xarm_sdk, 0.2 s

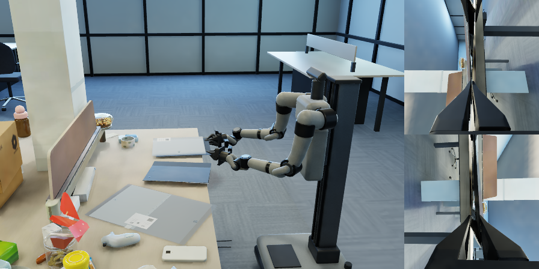R 541 -390 11, 90 44 -1, 1 0 100, 18. L 540 -225 11, 79 -61 0, 0 -1 -100, 3. Base. Camera 693 1730 834, -6 -94 -34, -100 6 0
right.set_servo_cartesian([541.2, -389.9, 11.4, 90.3, -0.4, 115.9])
right.set_gripper_position(166)
left.set_servo_cartesian([539.7, -225.5, 11.0, -89.8, -0.5, -127.8])
left.set_gripper_position(27)
base.move(0.0, 0.0, 0.0)

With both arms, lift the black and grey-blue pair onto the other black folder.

right.set_servo_cartesian([540.3, -388.9, 25.2, 90.7, -0.6, 116.0])
right.set_gripper_position(0)
left.set_servo_cartesian([538.9, -225.0, 24.7, -90.1, -0.5, -127.9])
left.set_gripper_position(0)
